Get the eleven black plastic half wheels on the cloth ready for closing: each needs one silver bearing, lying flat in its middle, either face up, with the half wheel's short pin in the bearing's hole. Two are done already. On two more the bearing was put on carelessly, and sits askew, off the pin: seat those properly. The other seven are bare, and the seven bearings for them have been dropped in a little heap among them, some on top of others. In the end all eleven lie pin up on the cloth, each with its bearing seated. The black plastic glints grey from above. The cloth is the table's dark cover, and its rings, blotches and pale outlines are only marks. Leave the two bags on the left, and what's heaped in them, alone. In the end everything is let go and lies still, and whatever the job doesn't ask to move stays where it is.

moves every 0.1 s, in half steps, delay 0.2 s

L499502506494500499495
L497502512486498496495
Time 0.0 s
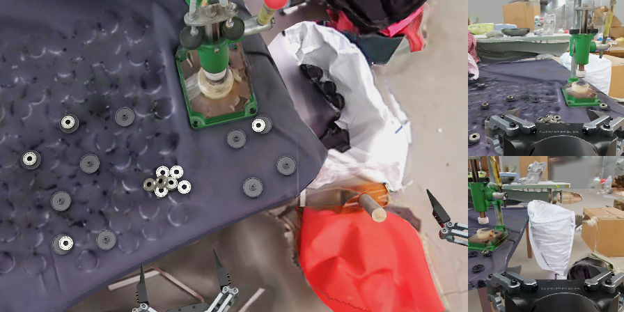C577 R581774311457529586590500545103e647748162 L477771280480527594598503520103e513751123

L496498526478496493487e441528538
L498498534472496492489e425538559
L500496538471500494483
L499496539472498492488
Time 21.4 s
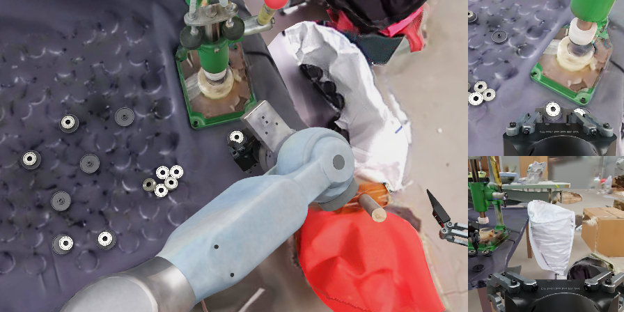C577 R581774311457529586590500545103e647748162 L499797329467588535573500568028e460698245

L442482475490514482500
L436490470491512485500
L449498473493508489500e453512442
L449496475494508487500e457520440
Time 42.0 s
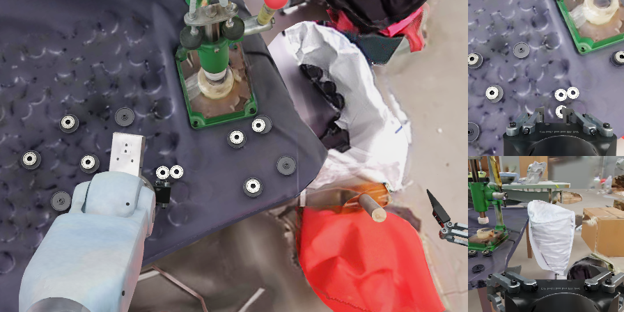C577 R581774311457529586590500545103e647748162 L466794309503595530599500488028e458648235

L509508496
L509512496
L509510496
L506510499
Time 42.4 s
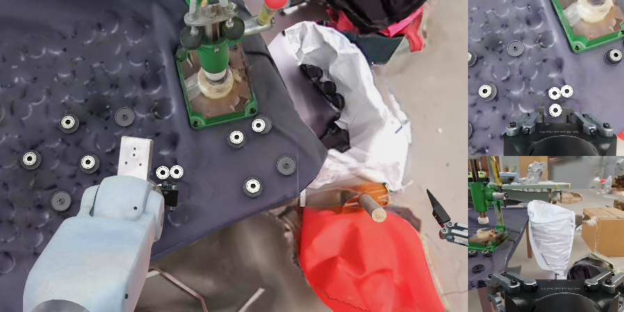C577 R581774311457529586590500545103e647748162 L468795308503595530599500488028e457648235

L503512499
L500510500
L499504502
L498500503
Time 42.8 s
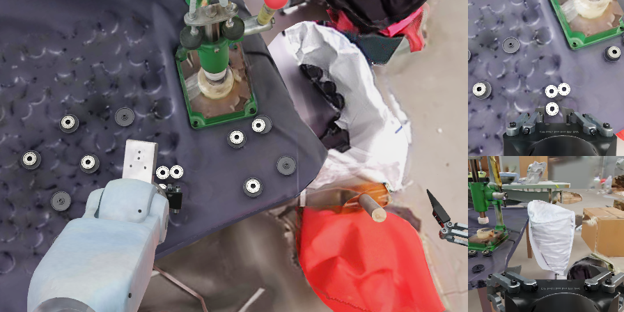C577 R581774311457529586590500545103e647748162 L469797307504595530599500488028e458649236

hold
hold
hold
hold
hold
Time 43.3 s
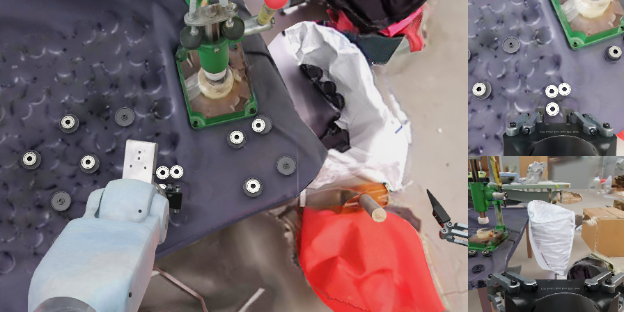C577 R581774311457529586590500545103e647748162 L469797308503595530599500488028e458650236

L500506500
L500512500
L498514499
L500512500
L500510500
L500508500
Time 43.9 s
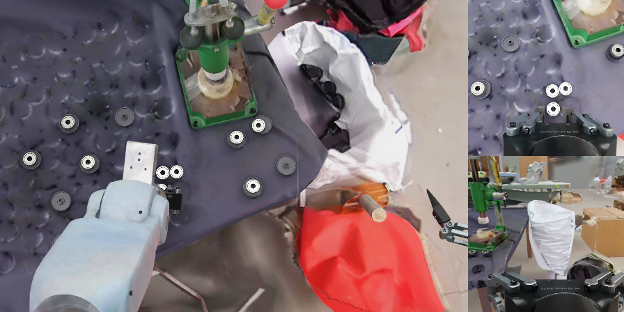C577 R581774311457529586590500545103e647748162 L469799308503595530599500488028e458651237

hold
hold
L502500501500502500489
L502500501500502500489
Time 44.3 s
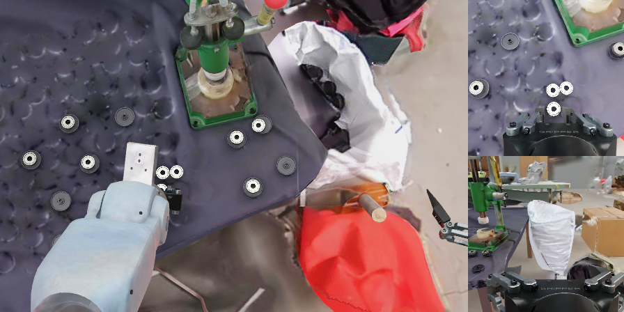C577 R581774311457529586590500545103e647748162 L468800308503595530599500488027e458652237

L500500500500500500492
hold
hold
hold
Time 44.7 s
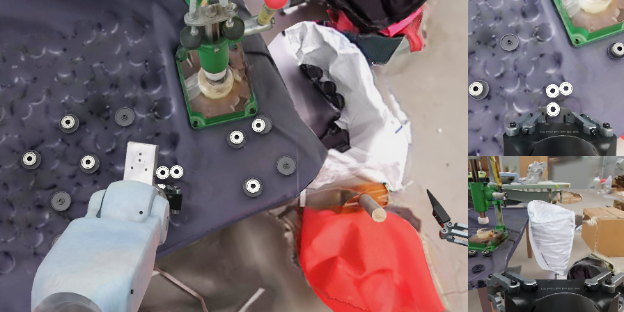C577 R581774311457529586590500545103e647748162 L469800308503595530599500488021e458651237

L500490500500500500506
L500478500
L493464512
L488458523
L475470548
L467486564e500522512
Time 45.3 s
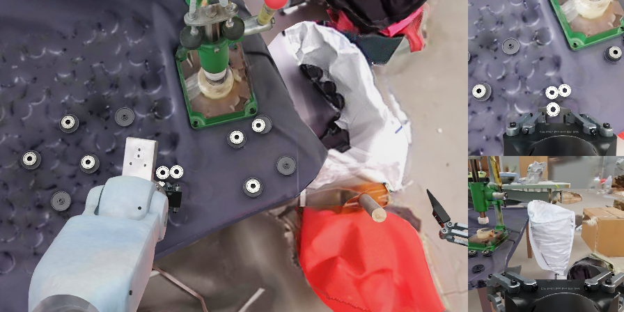C577 R581774311457529586590500545103e647748162 L467794311504596529599500488021e458650237

L473496547e498522511
L476500546
L470500555
L476498546
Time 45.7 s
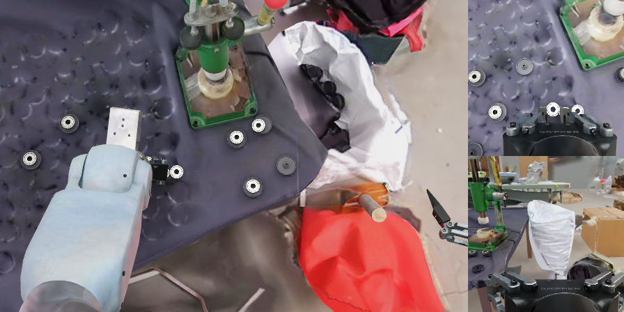C577 R581774311457529586590500545103e647748162 L462793321504595529599500488021e459653239

L473498547
L474500550
L476498546
L478500538
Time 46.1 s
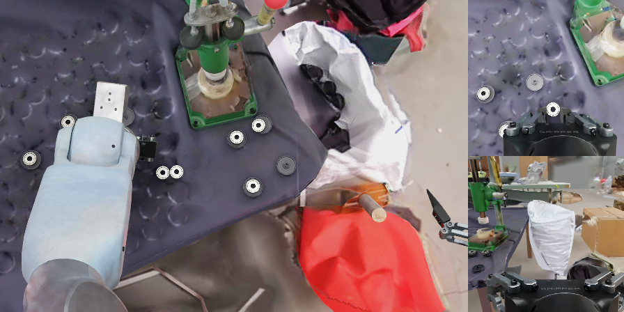C577 R581774311457529586590500545103e647748162 L458793329504595529599500487021e461657242

L483504532
L484502530
L487500525e519514519
L491500518e518508516
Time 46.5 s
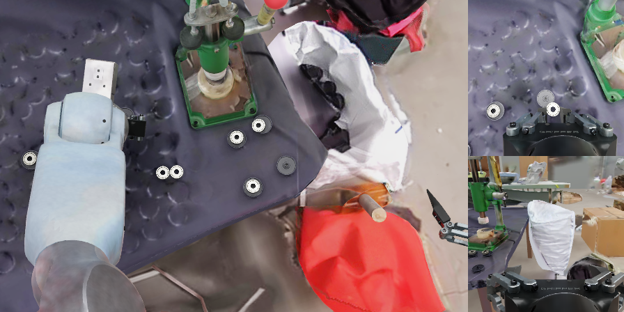C577 R581774311457529586590500545103e647748162 L455794336504595530599500488021e463662246

L488506511
L490510508
L493512507
L496510507
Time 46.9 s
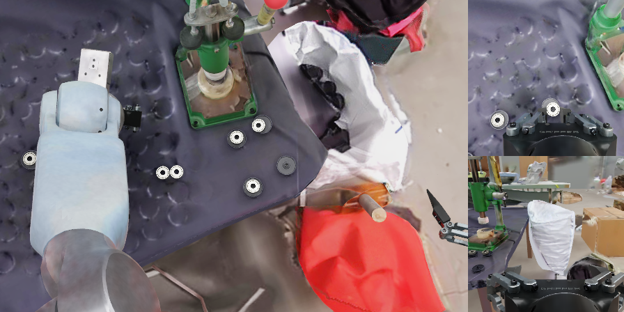C577 R581774311457529586590500545103e647748162 L453794339504595530599500488021e465664248

L496510502
L497512501
L500508500
hold
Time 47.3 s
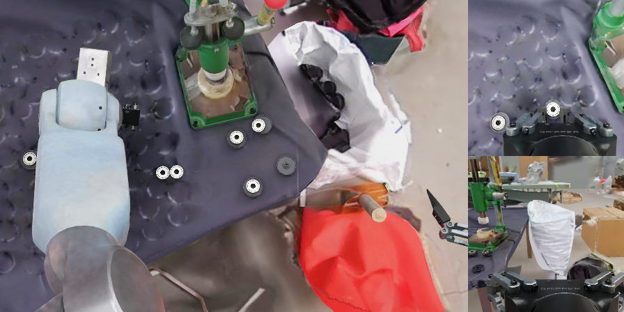C577 R581774311457529586590500545103e647748162 L452797339503595530599500488021e466666249

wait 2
L502500501
L502502501
L502504501
L503504499
L500504500
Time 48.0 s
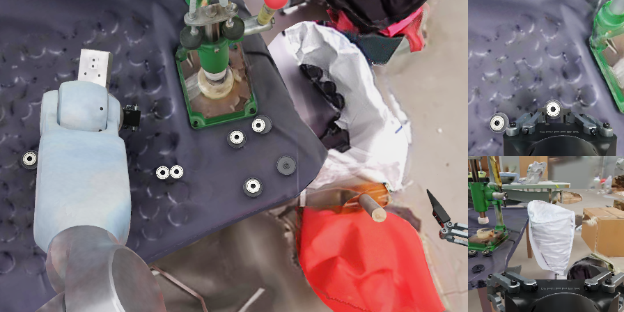C577 R581774311457529586590500545103e647748162 L453797339503595530599500488021e466667249

L500504500
L500504500
L502504501
hold
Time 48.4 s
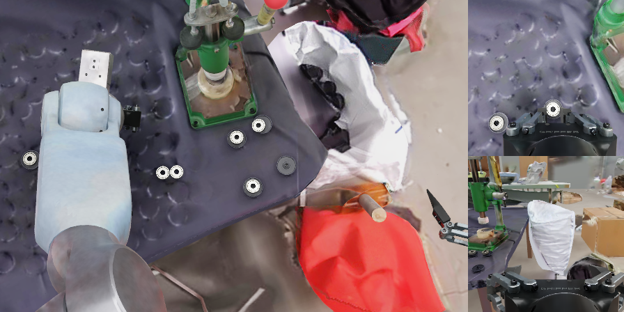C577 R581774311457529586590500545103e647748162 L453798339503595530599501488021e466667249

hold
Le508498505
Le508498505
hold
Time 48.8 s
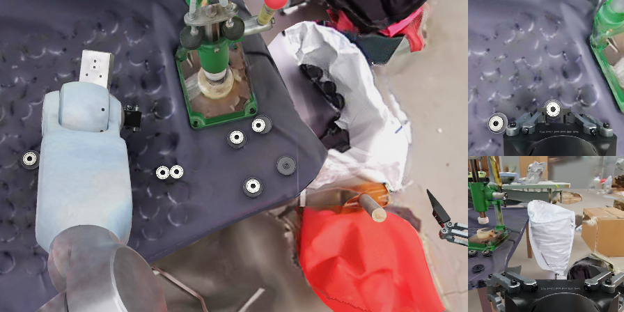C577 R581774311457529586590500545103e647748162 L453798340504595530599500488021e466668250

hold
hold
L498500499498500499514
L498500499498500499507
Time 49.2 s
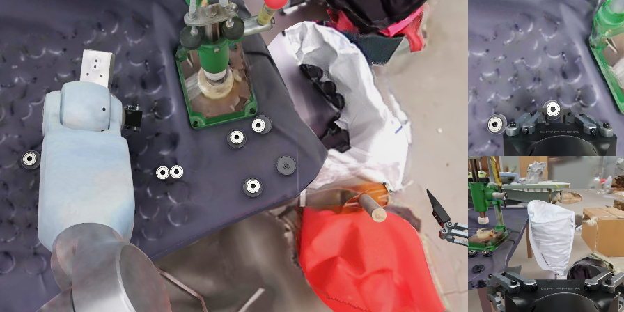C577 R581774311457529586590500545103e647748162 L453798340503595530599500487021e467668250

hold
hold
hold
hold
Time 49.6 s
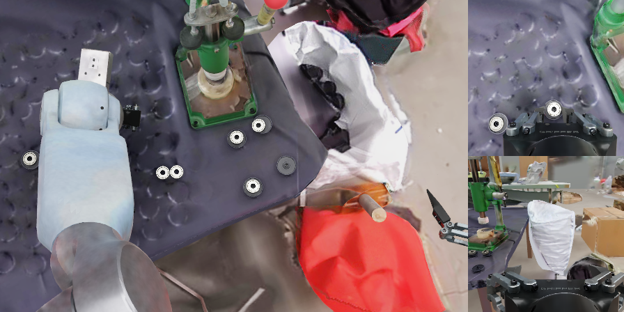C577 R581774311457529586590500545103e647748162 L453798340504595530599500488028e467667250

L501490498
L501478498500498500500
L511472490502482501500
L517472480502470501500
L535484467499468497500
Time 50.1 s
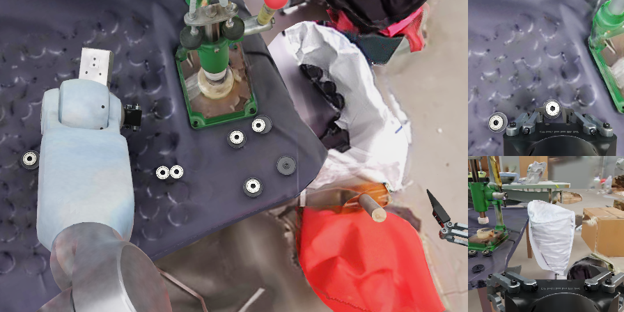C577 R581774311457529586590500545103e647748162 L452795339501595530600501494028e467664249

L537492467499468497500
L538498465498468499500
L538498465498468499500e467496474
L538498465498470499500e455508470
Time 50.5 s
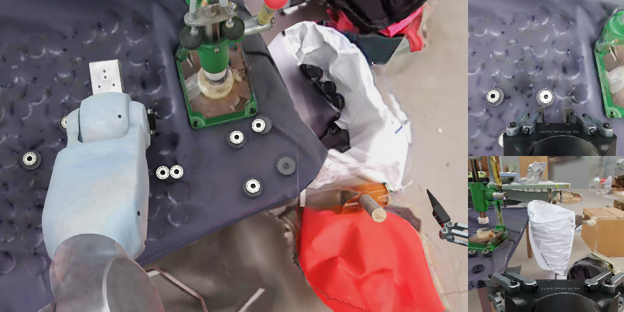C577 R581774311457529586590500545103e647748162 L459793332492595529598502522028e464659245

L545500467501468494500
L545502467500468496500
L537498467500468500500e444548465
L541500469501468498500e437570461
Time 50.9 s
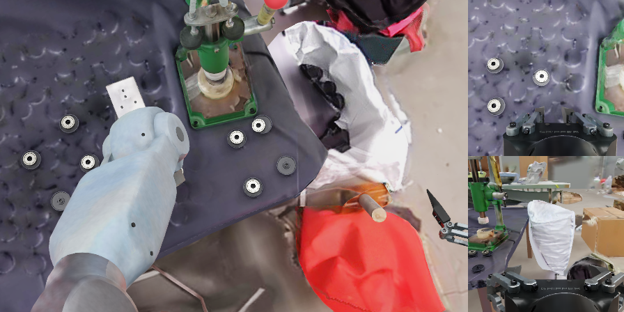C577 R581774311457529586590500545103e647748162 L464793326486595527591501542028e458661241

L551504468501468494500
L535502482500482496500
L528502485500486496500e481542486
L518500483501480498500e481548486
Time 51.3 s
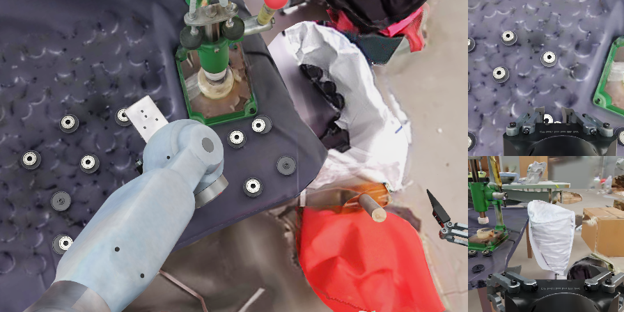C577 R581774311457529586590500545103e647748162 L470793320481595524580501560028e450671236

L526506481499480497500
L521502489499488497500
L513504494501488498500e491540492
L509508494500484500500e489552491
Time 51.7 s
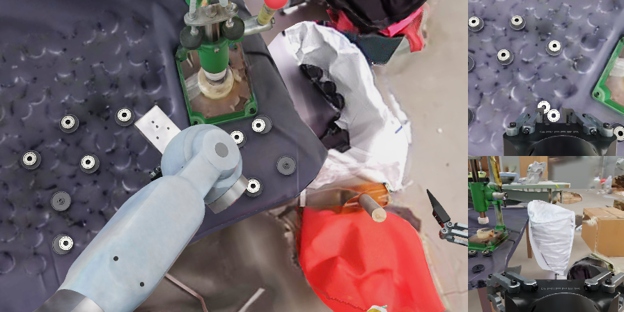C577 R581774311457529586590500545103e647748162 L473793317478595521571500571028e447679234

L514514490499482497500
L510510495501484498500
L504508500500490500500e497540493
L502510501500492500500e496550491
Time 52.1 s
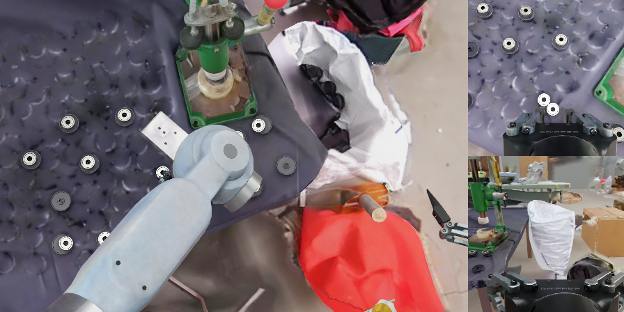C577 R581774311457529586590500545103e647748162 L475795315476595519563501578028e447686234

L504510500499494497500
hold
L498498503
hold
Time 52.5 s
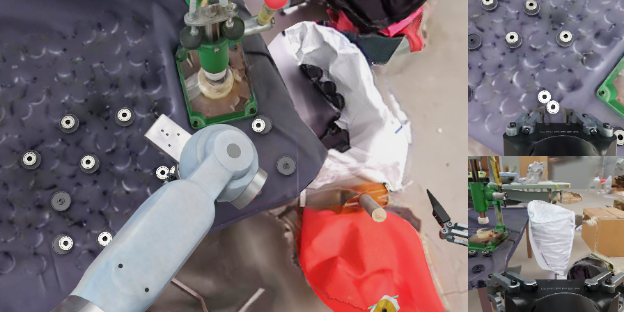C577 R581774311457529586590500545103e647748162 L475797315476596517560501580028e447690233

hold
L497504501
L494512501
L497516501e494538487
L498514499e495546485
L504514498
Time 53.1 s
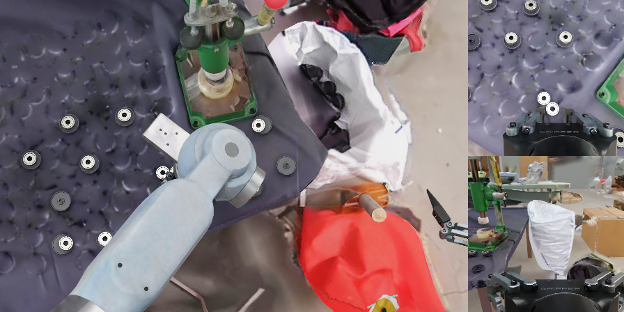C577 R581774311457529586590500545103e647748162 L474798316475595518561501580028e447692233

L500508500
hold
Le497522489
L499500502503500499489e497522489
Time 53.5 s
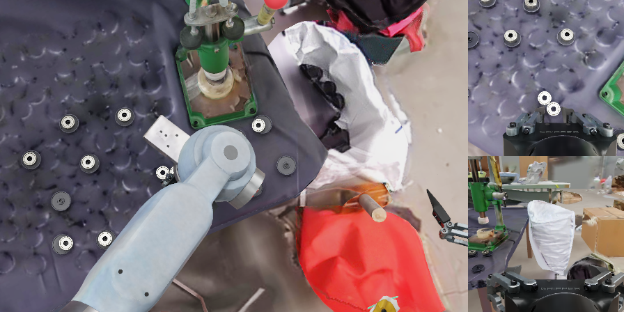C577 R581774311457529586590500545103e647748162 L475800315476596517560501580028e446697231

L501504498501500498489
L498500499500500500492
hold
hold
